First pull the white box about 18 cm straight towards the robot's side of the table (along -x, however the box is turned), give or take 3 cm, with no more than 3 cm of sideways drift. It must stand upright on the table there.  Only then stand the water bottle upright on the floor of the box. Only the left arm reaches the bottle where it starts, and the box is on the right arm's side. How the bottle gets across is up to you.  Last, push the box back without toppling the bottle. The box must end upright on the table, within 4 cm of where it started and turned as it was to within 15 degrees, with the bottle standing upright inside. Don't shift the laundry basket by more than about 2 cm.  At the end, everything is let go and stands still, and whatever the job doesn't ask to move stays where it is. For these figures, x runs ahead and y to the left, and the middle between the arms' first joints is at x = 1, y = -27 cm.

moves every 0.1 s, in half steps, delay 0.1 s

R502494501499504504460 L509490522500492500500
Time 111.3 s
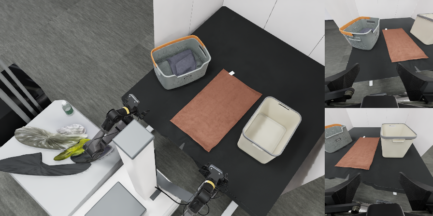C562 R575877356545555571582505444100 L471875453562553558566503425100

R504488501501506508460 L521480543498486499500
R510478503501512516470 L530470587501472496500
R514468505503516522489 L536460623502462494500
R520460510503522527500 L523464651503452492500
R526454512505526531500 L506472664505448494500
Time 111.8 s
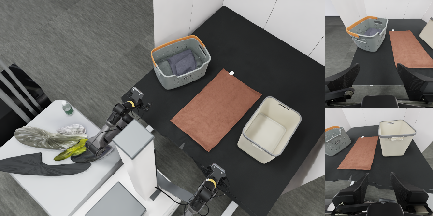C562 R576873357543559568577515438056 L476872470550555567580502440100

R534452515503530532500 L481484665506448492500
R537452517504532535500 L463494664508450493500
R545456520502532534500 L441504655509452494500
R548460523502534534500 L427510647508450496500
R551464525501534533500 L404518633508450499500
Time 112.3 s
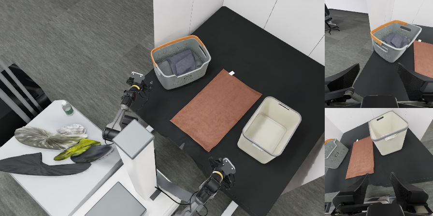C562 R584864361541569560556534424056 L468874502522554581596501473100

R553466529501534533500 L391524621507450498500
R557472530501536533500 L375530602507452500500
R560476534502536531500 L366534590507452500500
R563480536502538531500 L358538572507454500500
R566484536500538530500 L352536560507454500500
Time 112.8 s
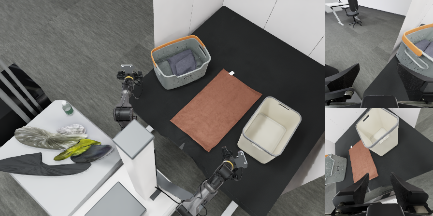C562 R595859368536577552528544415056 L442885523492555583600501509100

R568490535500538530500 L348538542507456500500
R571496535499538529500 L347540529507458500500
R574502535498540526500 L347544516507458500500
R574506537498540526500 L346548506506460502500
R577514537498542526500 L349552493506460502500
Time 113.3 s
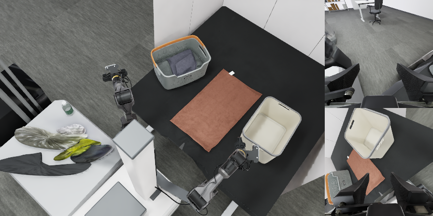C562 R608858377531585543494546412056 L411897527467555577592502539100

R580518536498542526500 L350554484506460502500
R581528535497542525500 L354560472506462502500
R581530532498542523500 L356562463507462500500
R576536529496540522500 L362566451508464503500
R573538526495538521500 L369570446508464503500
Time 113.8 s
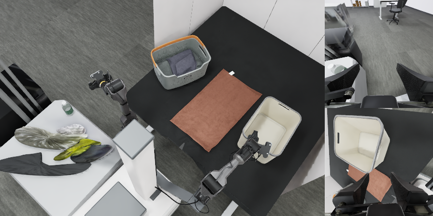C562 R624865386525591533461540417056 L381912520447555564578501563100

R562534521495534516500 L379574435508466503500
R554532515495530514500 L383576429506466502500
R541524508496522509500 L393580419505468504500
R532518504497516508500 L400584414505468504500
R521510498498510503500 L413588406505468504500
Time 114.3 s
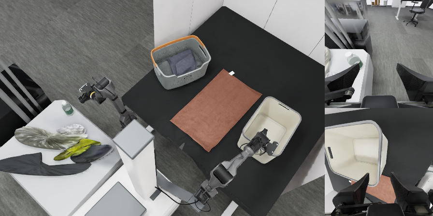C562 R633872391521594526443534425056 L358932503433555550560500580100

R514504495497506500500 L421590402504468505500
R509500494 L436588398504470505500
R509498494 L446586398504472505500
R506498495 L462566417504476505500
R506500495 L473546438502482507500
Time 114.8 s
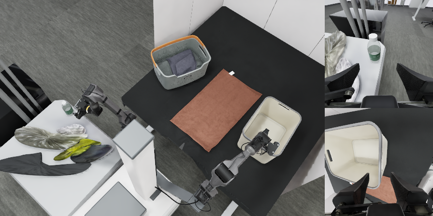C562 R634872391521594526442533426056 L347953481424555534540499591100

R506500495 L484520468502490507500
R505500496 L488504486502496507500
L489494494
L491492496
L491494498
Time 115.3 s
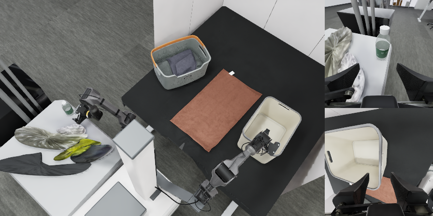C562 R635872390521595525441533426056 L346955478422554532538499592100

L493494500
L496496499
hold
hold
hold
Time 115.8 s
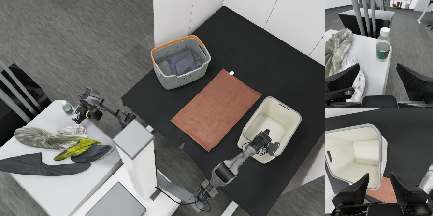C562 R635872390521595525441533426056 L345955478421552533538499593100

hold
R502512501498500503500 L482508514500502503500
R505524504495500506500 L464514528504502505500
R507546508492500511500 L440526548504504508500
R508560509488500513500 L429536559504506508500
R510566510488500513500 L421546564502506507500
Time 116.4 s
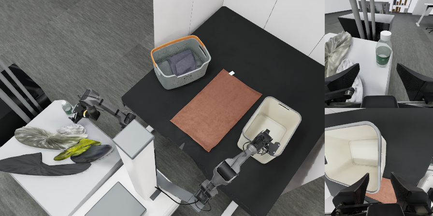C562 R636879391516597521440526425056 L335958484418546535539500592100

R512564511488500513500 L418550561
R509550512490500510500 L433546547
R507538510494500508500 L448540536
R502520507498500503460 L475526521499502494460
R499508504499498502460 L493516512499500494460
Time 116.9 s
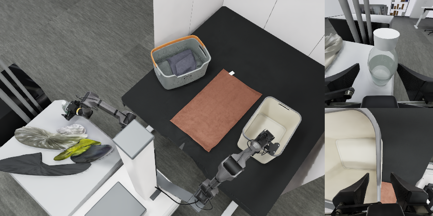C562 R638890392508599513438516423042 L321966492418544536540500591086

R499500504500498500465 L504508508501500496460
R499498504501498498483 L505508504500500497460
R498500503501500498495 L504508501501500496460
L504508501501500496460
L504508501501498496460
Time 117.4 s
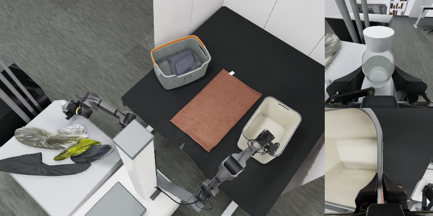C562 R638889392509599514438516423008 L321966493418544537542500591061

L503506500
L503506500
L501506498
L501506498
L503506500
L503506500
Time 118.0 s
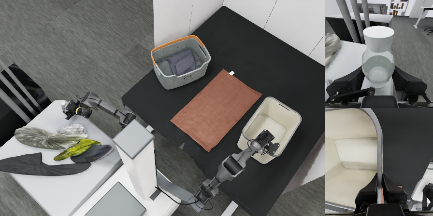C562 R638889392509599514437516424008 L321966493418544537541499591061

L504506498
L504506498
R487500488 L503488500
R473500473 L503472500
R454500448 L506442499
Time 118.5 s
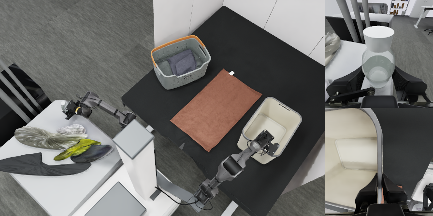C562 R637890391510598515437518425008 L321965493419546536540499592061

R438500429498496503500 L506410502
R427500417496496505500 L510372510501504508490
R425500413 L509334519504508518490
R427500414 L514312525508510523490
R426498415 L524310525509510524490
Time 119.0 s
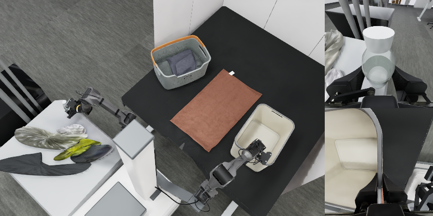C562 R622890376509599513439516423008 L329952491424555535540499591061

R428498419 L529334521508510523490
R428498422499502504500 L531356518506510522490
R440498436 L522384514507508520490
R452496450 L515400513506508519490
R471496471 L499420514507506520490
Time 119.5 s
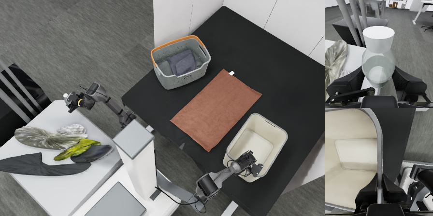C562 R609889360510599512438516423008 L338933491424554537543498590061

R485496487 L490432517506506522490
R492496497 L484438518506506522490
R494496498 L483438517506506522490
R494496498 L483438517506506522490
R494496498 L483438517506504522490
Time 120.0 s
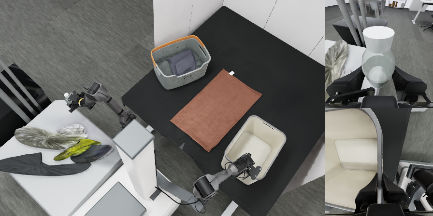C562 R608889360509599512438515423008 L338932491424554538543498590061

R494496498 L484446515507504520490
R497496500 L486460512505504516490
R499496502 L492478507503502510490
R499496502 L496490502
R500496503 L497496500
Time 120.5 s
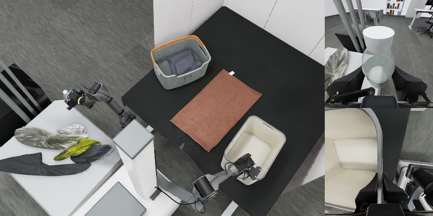C562 R608889359508599512438515423008 L336926493421546541546500589061

R502496501
R503496502
R503498502
R503498502
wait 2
R502498501500500497540 L514486515500504500490
R502498501498500499540 L527474530502508501490
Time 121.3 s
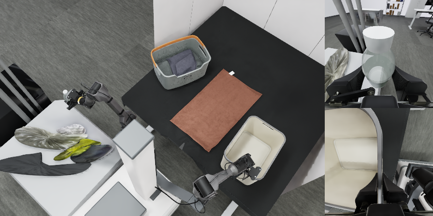C562 R608889359508599513438515423020 L336925494421545541546500589061

R500482497503498492535 L561456552501518498490
R496470495505498486516 L589448565500524497490
R495440494515496473506 L612444570498528493490
R493418492519494464500 L624442571498530493490
R488420509516476465509 L633446563498532493490
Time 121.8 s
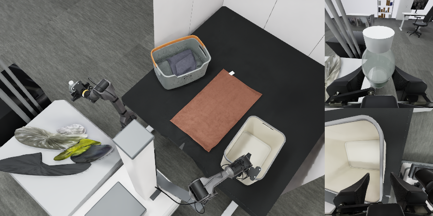C562 R607879359522595522441531425055 L353910508428543554560500580061

R487434525513460469508 L638450552496532495490
R485464544504446478500 L643456538496532495490
R484484555498436486500 L646460531495532494490
R484494563495434486500 L651468521495534494490
R484494565495432486500 L654474517495536494490
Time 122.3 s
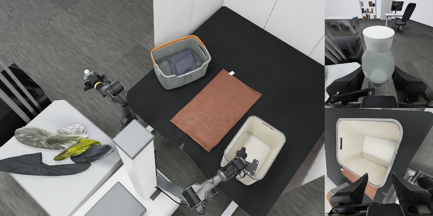C562 R603869368527589537479543412062 L385895518445542572579500561061

R483498567495432486500 L657482509495538494490
R480498567497432488500 L658488505494540495490
R479498566498434486500 L660496499495542496490
R476498567499434484500 L660502496494544498490
R471500566499434484500 L660508491492546497490
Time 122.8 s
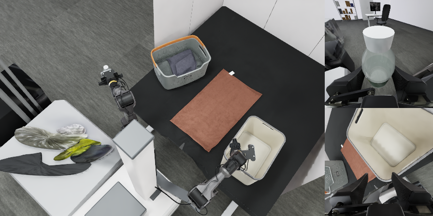C562 R598868381514588546524542412062 L419889520470542586594500533061

R470500565500434483500 L659510486492546497490
R465498564503434482500 L659514480492548497490
R464498563503434482500 L658516475494550498490
R461498563504434481500 L654518467493552500490
R459500562506434482500 L653518461493554500490
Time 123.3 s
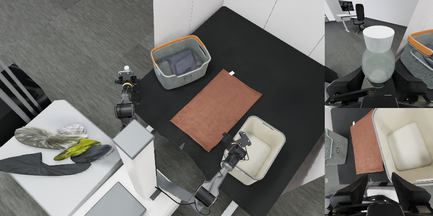C562 R591867392502586551561539431062 L450889517501542591600500499061

R455500561507434480500 L650520451493554500490
R452500559509436482500 L649520446493556500490
R447498558510436480500 L646520433493556502490
R446498557510436480500 L640520424493556502490
R444500556511436481500 L631520413495558504490
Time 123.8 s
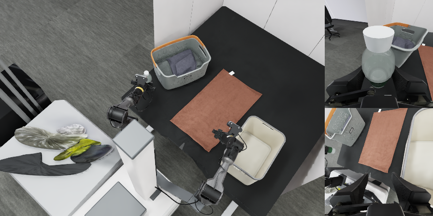C562 R580865403488583554589533468062 L483889506538542582591500458061

R444500553514436481500 L624520405493558502490
R439500549514438481500 L619518396496560502490
R434500549517438480500 L617516388498564503490
R433500547517438480500 L608514381500566503490
R431500546519438481500 L604512375502570501490
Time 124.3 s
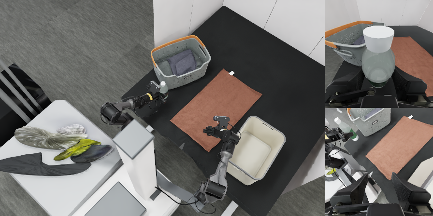C562 R567864412474580554597523513062 L508890484570542557563501422061

R428500544519438481500 L593520367499572502490
R426502540521440481500 L584528358495576504490
R430502535520444483500 L576534357492578507490
R435502531521450485500 L570538358491578508490
R449504525516460489500 L574532363492580507490
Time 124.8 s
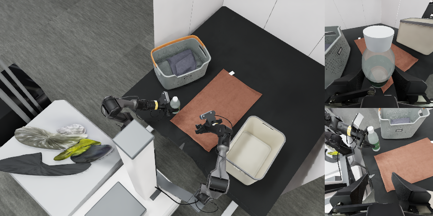C562 R552863418461576551585508553062 L526893456590543512513502401061

R461506519512470491500 L577526368494580505490
R478506513506484495500 L577522375495576504490
R488506509505492496500 L573522380496572505490
R495508506 L556522407496556505490
R497508508 L541522431496542505490
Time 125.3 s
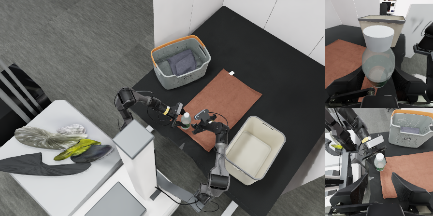C562 R548862420457575551578502563062 L541896430582543463459501409061

R496510505 L520520465496522505490
R496510505 L509518487498508506490
R498510503 L503516500497500508490
R499510502 L503514502497498508490
R500508500 L504516505497496508490
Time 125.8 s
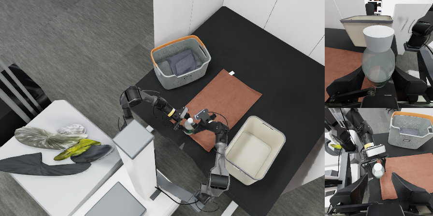C562 R547863421457574551577501563062 L544896425578543454449500414061

R498506499 L504516505498496506490
R500504500 L501514506499496504490
L501508506
L501506506
L500504503
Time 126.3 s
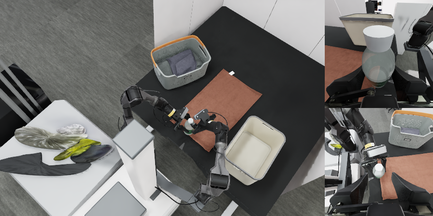C562 R547863421457575551577501564062 L544898425577544454450499414061

hold
hold
hold
hold
R492514511
R482530521
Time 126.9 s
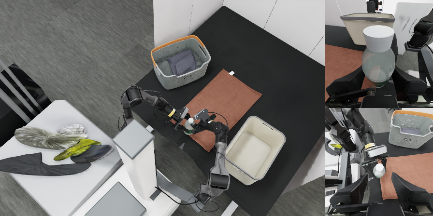C562 R547864421457575551577501564062 L544898425578544455451498413061

R470550537
R462562549
R465554544
R472542534
R485522521
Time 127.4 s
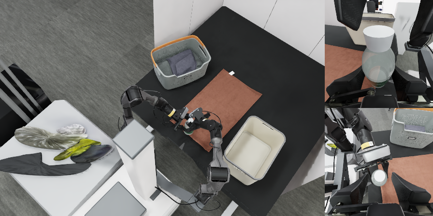C562 R541875429457575550577502564062 L544898425578544455450498413061

R492510511
R496502505500500500460
R496498502500500500460
R497498500500500500460
R499496502500500500470
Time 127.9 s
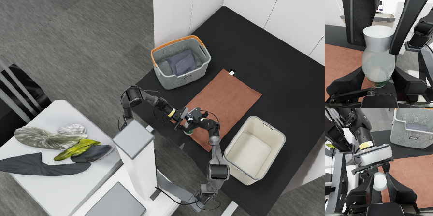C562 R539877430457575550577502564029 L544898426578544455451498413061

R500496503500500500472
R499496502500500500472
R500496503501500498472
R500496500
R499496502
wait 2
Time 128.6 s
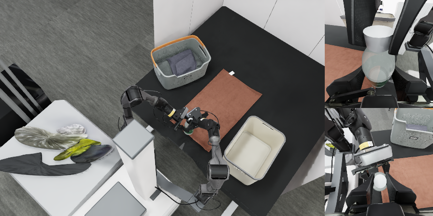C562 R539877430457575550577502564028 L544898426578544455451498413061

hold
hold
hold
L500500500500500500540
R502496501 L500498500500500500540
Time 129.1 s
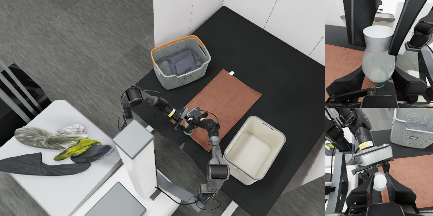C562 R539877430457576550577502564028 L544898425578544455451498413068

R513478489 L500500500500500500533
R525454479 L499504504500500503513
R556420464502510501490 L487500511
R585392456500522500490 L476492519
R612384463500544497490 L457484528
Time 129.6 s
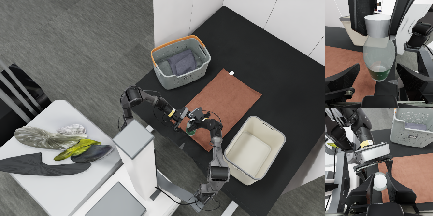C562 R546869426459576550579503561028 L543896426578543454449499414100

R627388472498560496490 L441480533
R638398478498572496490 L443486527
R645404478498580499490 L452492522
R650410471503582500490 L469500512
R652416465506584499490 L482506507
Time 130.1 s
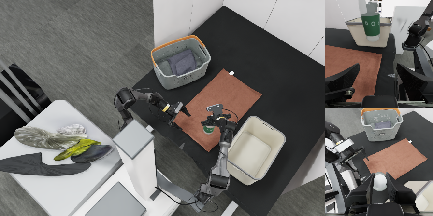C562 R573849423488579560598501518028 L535891431578543454449500414100

R656426456508580499490 L490510503
R658434450510578500490 L492510501
R658448440508574499490 L493510502
R659460436508570499490 L493510502
R658476427504564498490 L495508504
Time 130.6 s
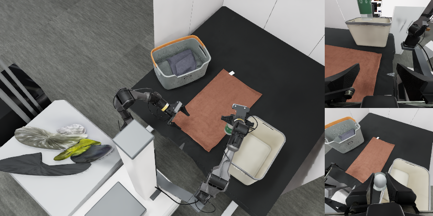C562 R605838414521577561594501465028 L534891431577543454449499414100

R657488422502560497490 L496506502
R650500411502558497490 L499504502
R644506405502556497490
R615540418504546495490
R591576433504536495490
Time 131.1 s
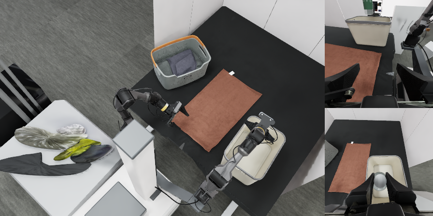C562 R634840397543577547573501432028 L534891431577544454449498414100

R552584459504522495490
R527568477504512495490
R511526488506506492490
R508496493507504490490
R509482494507504490490
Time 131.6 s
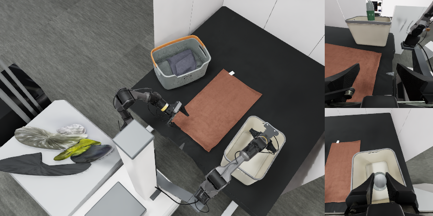C562 R639856392545579542567501426028 L534891431577544454449498414100

R508480493506504492490
R508484493503504492490
R506486492503502492490
R508488493502502494490
R505492496
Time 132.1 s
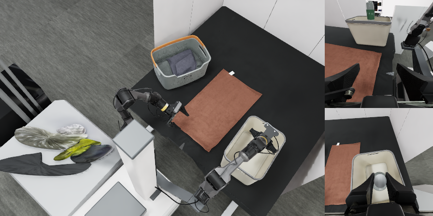C562 R640854392548576543566501425028 L534892431577544454449498414100

R502498497
hold
hold
hold
hold
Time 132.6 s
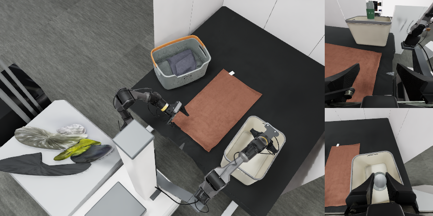C562 R640854392549576543566501425028 L534892431577544454450498414100

hold
R500520500
R500542500
R500578500
R502606501
R500626503
R502632504
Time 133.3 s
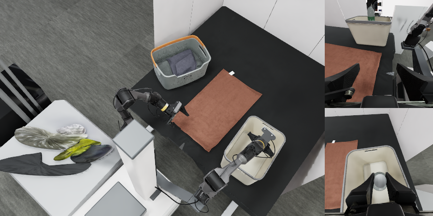C562 R640871391549577542566500425028 L534892431577544454450498414100

R501628506
R502626507
R502602507
R504578505
R504550505
